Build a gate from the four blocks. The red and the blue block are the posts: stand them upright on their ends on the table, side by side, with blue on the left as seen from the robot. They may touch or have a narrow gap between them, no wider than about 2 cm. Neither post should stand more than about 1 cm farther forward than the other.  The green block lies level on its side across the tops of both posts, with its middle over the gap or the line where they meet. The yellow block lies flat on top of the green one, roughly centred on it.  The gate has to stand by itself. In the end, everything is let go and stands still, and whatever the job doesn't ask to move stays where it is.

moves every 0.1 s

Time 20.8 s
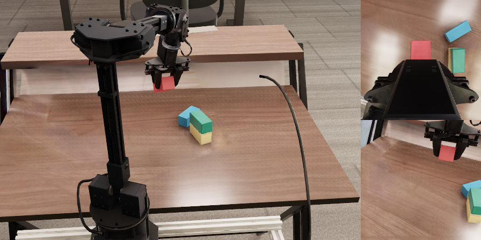C534 R493614456485598509407489464029

R495507531485502495490
R496507528487502495490
R495512527486502494490
R495515529483504494490
R496513521488502496490
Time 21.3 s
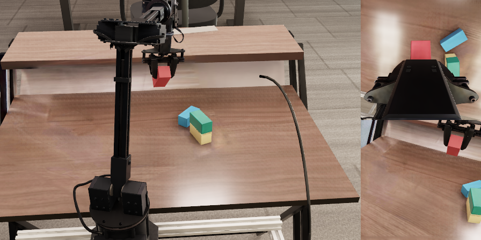C534 R491616470492599487405488472029

R498523507487502495490
R500529498482504492490
R501529491481505492490
R501529484480504493490
R503523480480504492490
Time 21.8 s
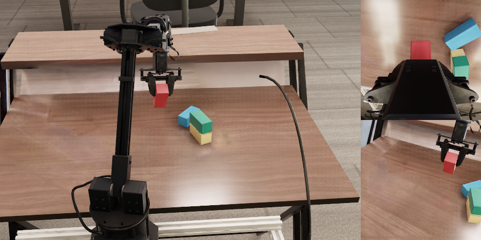C534 R490630469499591459402491482029

R504517481482505492490
R502512486487503495490
R502509489487503495490
R503508488485504493490
R502508491488502494490
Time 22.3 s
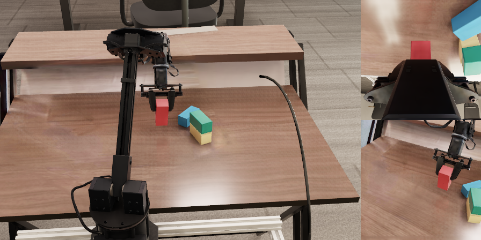C534 R491635463502579438401495490029

R502506494491502495490
R502503494491502495490
R503504494491502496490
R502503496493502496490
R502503495497501497490
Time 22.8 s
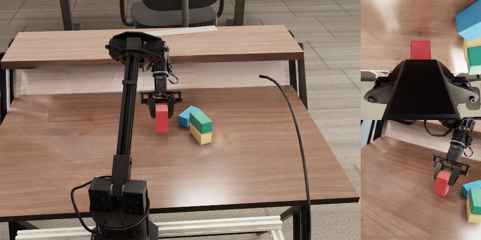C534 R491638460503569428400498493028

R502503494500500498490
R503501496
R502500498
R502499500
R503499499
R502500499
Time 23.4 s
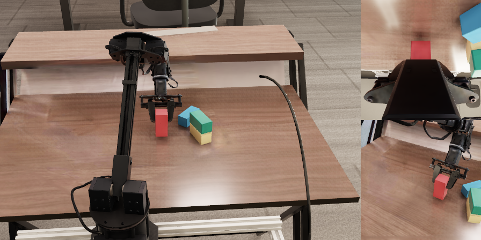C534 R491640458503567426400498494028

R502499500
R502499500
hold
hold
hold
R499508499500501501490
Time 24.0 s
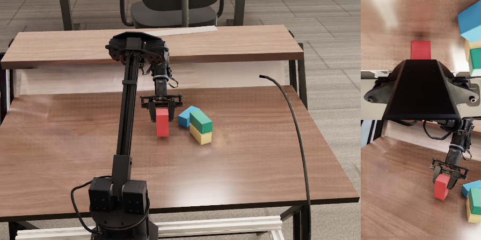C534 R491640458504567426400499494028

R496516498499502503490
R496513499499502502490
R496509500
R497506500
R497505500
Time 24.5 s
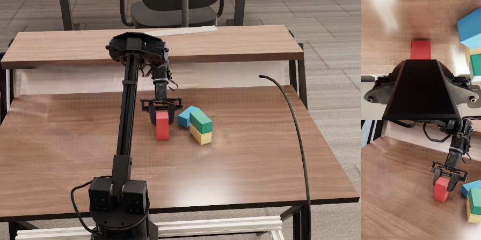C534 R491642459504568427400500494028

R497503500500501502520
R497503500500501502520
R497503500500501502515
R498503500
R498502499
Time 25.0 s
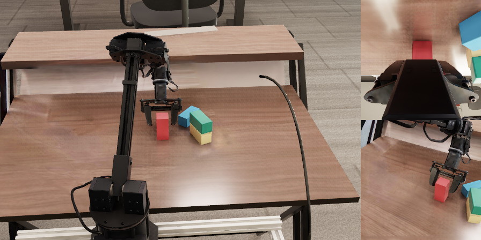C534 R491643459503569428400499495046

hold
hold
R502492507503503499505
R505483512504506498505
R510481520508511497500
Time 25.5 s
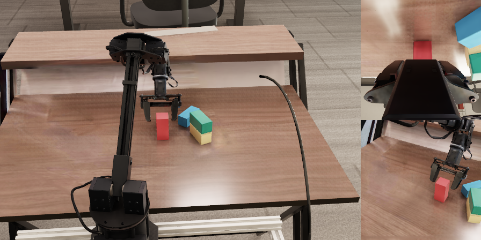C534 R490640462501573431400501500051

R513480525511515497500
R520486524511516497500
R527492522511517497500
R528497519511517497500
R528499517511517497500
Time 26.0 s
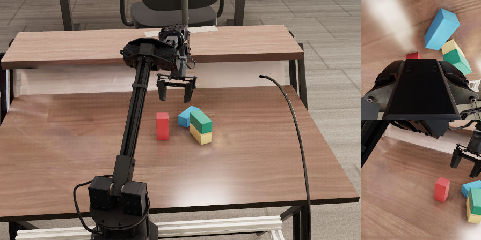C534 R499635474489585449404504528051

R518499509506510498500
R517501507506509498500
R517502511509512498500
R513501508508509498500
R514502506507510498500
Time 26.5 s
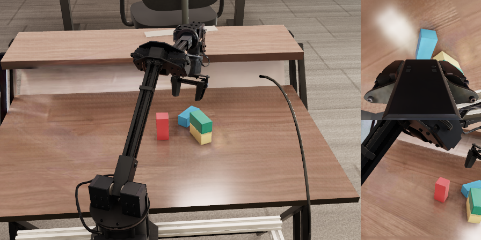C534 R506636478485591461410503543051

R513501506508512498500
R512502505507510498500
R508499501504506499500
R506501500504505499500
R505502500505505499500
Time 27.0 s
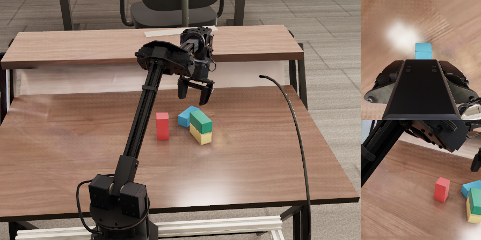C534 R509639480482594472417501555051

R505501500504505499500
R504502499502503499500
R502503498
R502502498
R502498499
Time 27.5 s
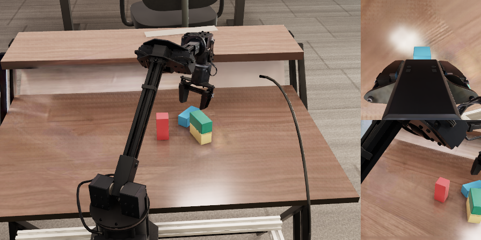C534 R509642480482595475419500558051

R503497500
R502497500
R503497499
R503497500
R502498500
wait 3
R501510498499499500500
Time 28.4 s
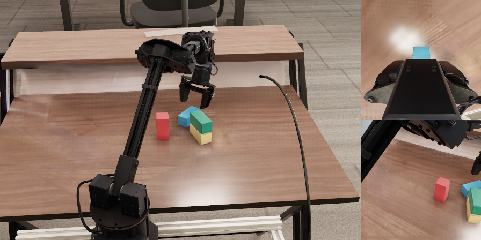C534 R510642480482596476419499559051

R500520497498498501500
R499522496
R498521496
R493519497499498501500
R488516500498496501500
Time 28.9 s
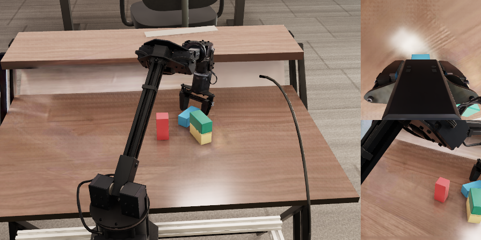C534 R510648479482596477420499559051

R491509501499496501460
R495505500499498500460
R497503500499499500464
R496503500499498500474
R496503500499498500474
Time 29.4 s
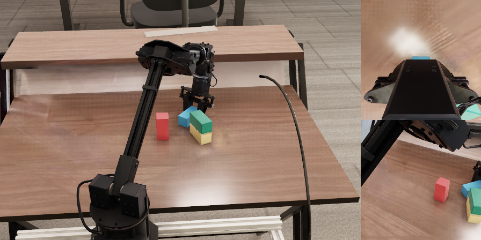C534 R510649479482596477419499559027

R497503500499499500474
R501491501502502496490
R504479503505504493490
R504472504508506488490
R503469503509507484490
R498460502510507483490
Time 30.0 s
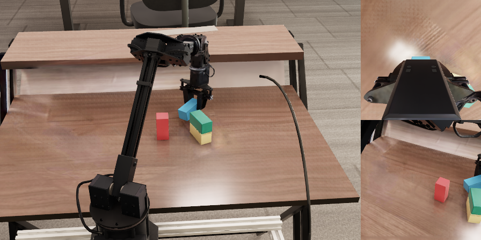C534 R510642479497599485425507566027

R494457500510507483490
R485460495511506484490
R479463491511506484490
R473471486510506484490
R470478485510505485490
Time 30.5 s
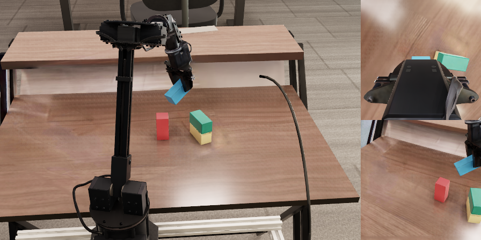C534 R501627475525597499440516578027

R478487490506502491490
R477491490507502490490
R474492486509506485490
R481493489505502491490
R479494490506501491490
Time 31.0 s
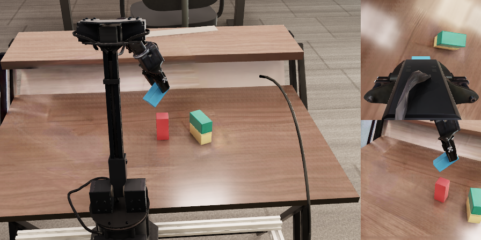C534 R489624469543590506449518584027

R479495484508507485490
R474497482508506483490
R471497484509505484490
R476503484507505483490
R479508484506505482490
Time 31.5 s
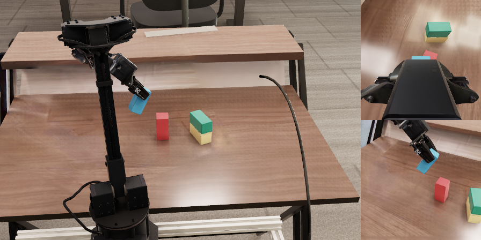C534 R479624461568572512468514594027

R486512486507505483490
R492515489508505483490
R500515492507506482490
R505515495507507482490
R507513499508507483490
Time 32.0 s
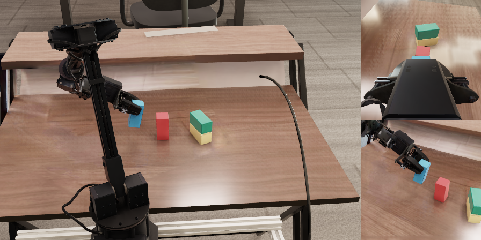C534 R477632457587548512484506598027

R507511501509507483490
R508507501507506487490
R508505501504504491490
R508501502504504493490
R508501502503504494490
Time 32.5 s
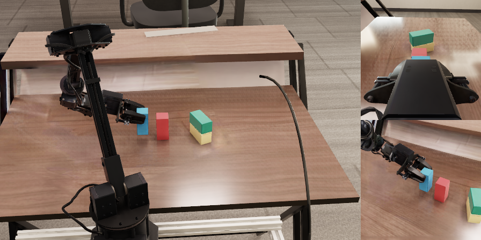C534 R480636457595531508492501600027

R506502501502502496490
R505503501
R505503501501500499490
R505502501
R504499502
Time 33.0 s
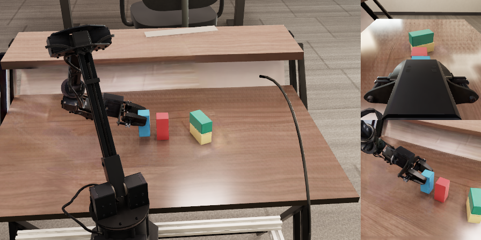C534 R480637457595529507492500600027

R503498502
R503498501
R503498501
R503498502
R502499501
hold
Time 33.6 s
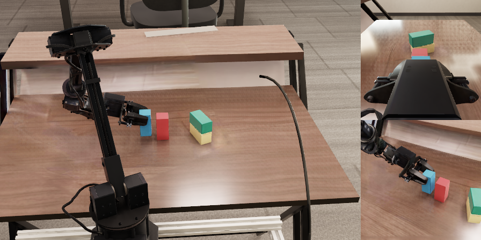C534 R481637457596528507493499600027

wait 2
R500503502
R499506504502500499490
R499507503
R500506502
R500504501
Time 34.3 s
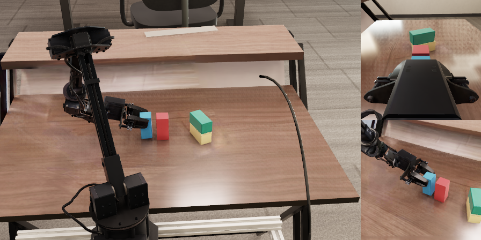C534 R481640458596527507493498600027

R500503501500500499490
R500501501500500499521
R500500501500500500521
R500500501501500500516
hold
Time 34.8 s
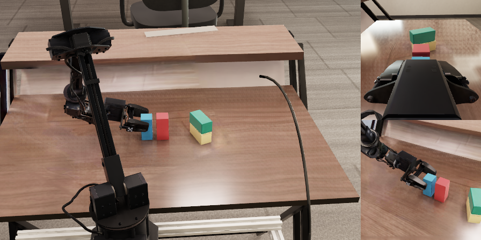C534 R481640458596526508493498600046

hold
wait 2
R494494498500502502505
R489488495501504505505
R487484496505507510500
R489480496507511514500
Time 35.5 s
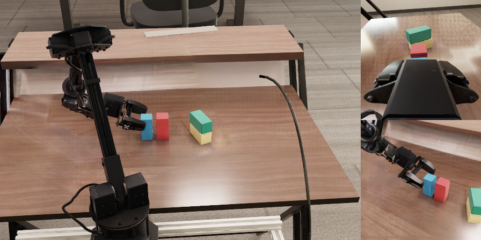C534 R479638457594534501501493600051

R500478498508512515500
R511478499507511515500
R521484500508512516500
R529490500509513516500
R531495501508513516500
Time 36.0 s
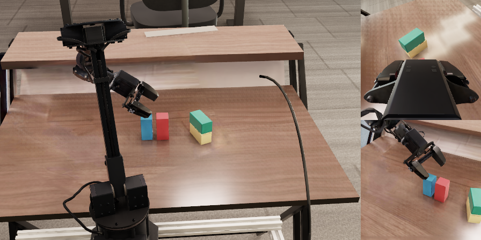C534 R486630458582557491523482596051

R530497501508513516500
R528499501509512516500
R527499501509512516500
R524499500509513516500
R523500500509513516500
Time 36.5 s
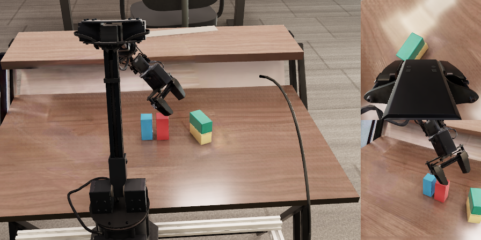C534 R499630458560578485548479585051

R522500501509512516500
R521500501509512515500
R518500501509512515500
R517501501509512515500
R515505500508512515500
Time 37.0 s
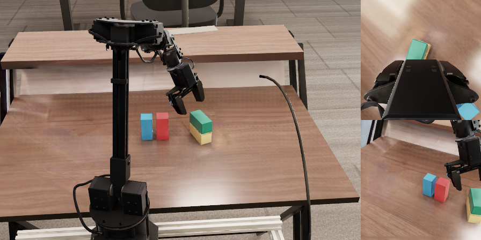C534 R508631459534593488570484570051

R513508500506511514500
R508506500504507509500
R506505501505507510500
R505506502507508513500
R505504501506507509500
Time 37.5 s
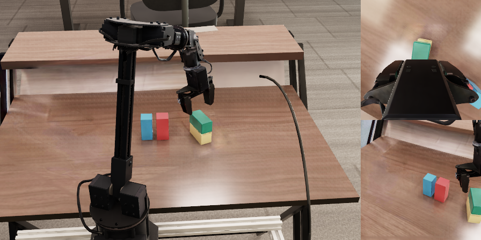C534 R512632459515599494581491557051

R504505499504507508500
R500507499505507510500
R500508498505507511500
R500507499504506509500
R500507499503505506500
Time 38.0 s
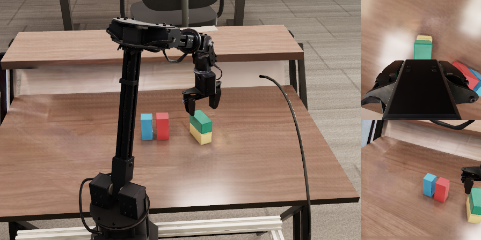C534 R513634460502600502588498547051

R498506499501502504500
R497503499
R497502500
R498502500
R497502500
R497502500
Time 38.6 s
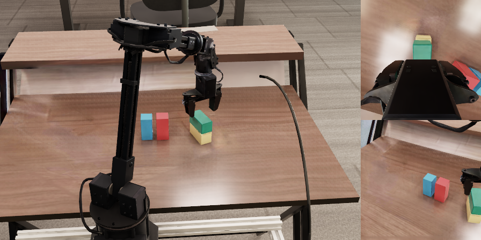C534 R513634460500600503589499546051

R498501500
hold
hold
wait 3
R497507501500497499500
R493515502499494498500
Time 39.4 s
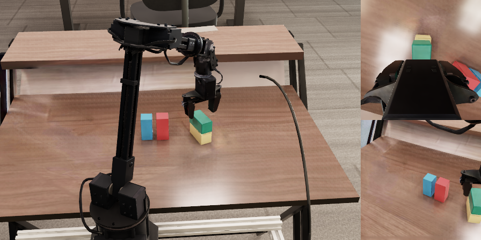C534 R513636460499600503588499547051

R494518501499496498500
R498517500
R498512500
R498509500
R499505500499499499460
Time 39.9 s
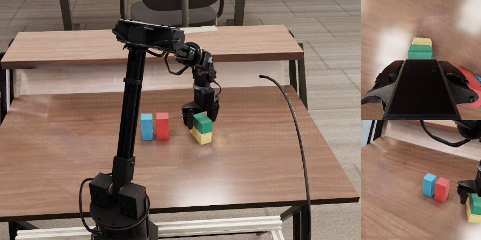C534 R512643460499600503588499548051

R499501500499499499460
R500500501500499499464
R499500501500498499472
R500500501499499499472
R499500500499499499472
R501489501501496499490
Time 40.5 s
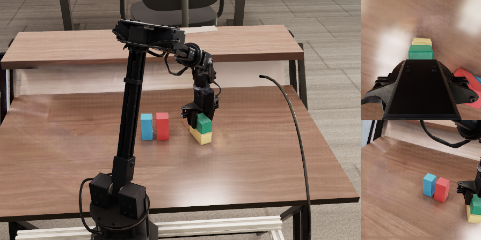C534 R512643460499600503588500548029

R502479502501494499490
R500472503501488499490
R498471501501482499490
R490471500501481499490
R482474497499481499490
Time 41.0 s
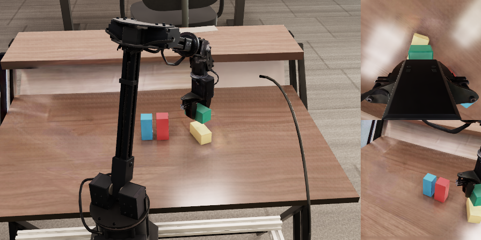C534 R509634459498600500572501569029

R476480498500480499490
R474485499501480499490
R475491500501480498490
R476496500501479498490
R477497500501479498490
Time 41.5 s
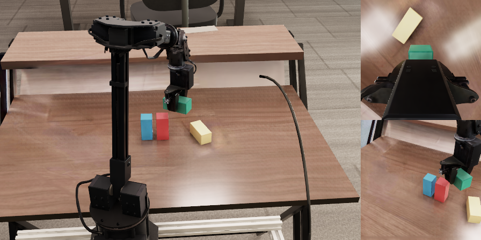C534 R497630458499600500542501591029

R478498500501480499490
R480498500501480499490
R482498499501480499490
R485499500501480499490
R487499500501481498490
